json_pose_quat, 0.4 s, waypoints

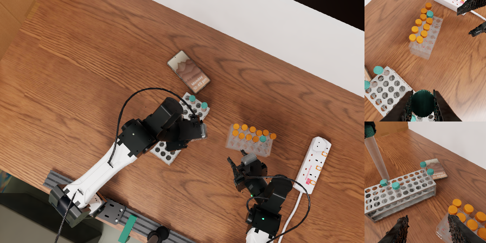R 335 -108 238, 52 77 -38, 83 -56 -2, 38. L 334 39 288, 34 -57 -75, -84 -54 3, 20. Camera 159 -11 1470, 16 8 -98, 44 -90 0
{"right": {"position": [0.335, -0.108, 0.238], "rotation": [0.267, -0.735, -0.383, -0.491], "gripper": 0.038}, "left": {"position": [0.334, 0.039, 0.288], "rotation": [0.183, 0.823, -0.444, 0.304], "gripper": 0.020}}

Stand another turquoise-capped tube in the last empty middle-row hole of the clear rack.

{"right": {"position": [0.327, -0.074, 0.234], "rotation": [0.283, -0.718, -0.411, -0.486]}, "left": {"position": [0.340, -0.052, 0.280], "rotation": [0.261, 0.653, -0.662, 0.261], "gripper": 0.015}}
